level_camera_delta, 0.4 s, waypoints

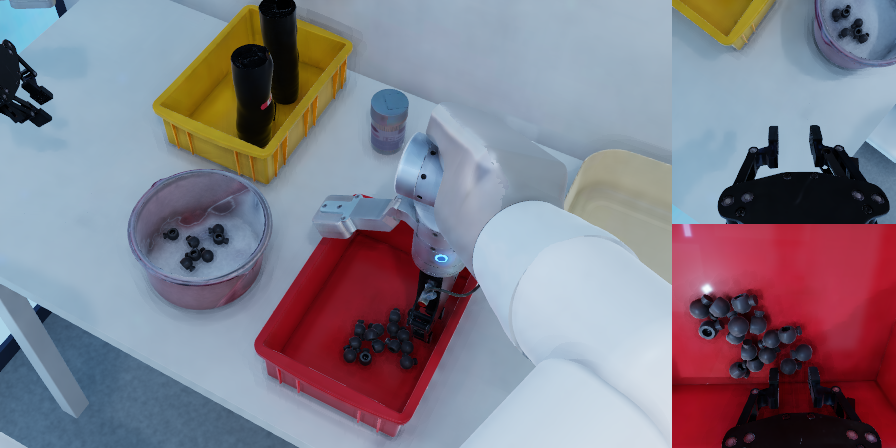R 107 822 459, 2 100 0, 45 -1 89, 28. L -337 670 652, 46 88 8, 16 0 -99, 27. Camera 853, 0 81 59, 100 0 0

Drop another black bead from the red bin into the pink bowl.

R496512498500500501472 L500500499500500500501
